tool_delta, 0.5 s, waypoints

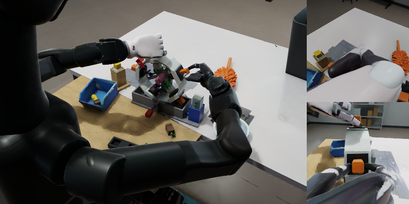R 101 633 890, -83 22 51, 52 -1 85, 19, tips -14 92 166, -12 129 173, -20 99 121, -39 101 117, -57 106 111. L -4 585 946, 12 60 79, 99 -9 -8, 39, tips 8 96 165, 7 155 176, 24 114 117, 31 107 108, 55 106 110. Camera 834, -1 65 76, 100 2 0

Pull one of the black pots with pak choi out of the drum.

R500500500500500500481t500500500i500500500 L503500500483499505505t500501500i500500500l500500500
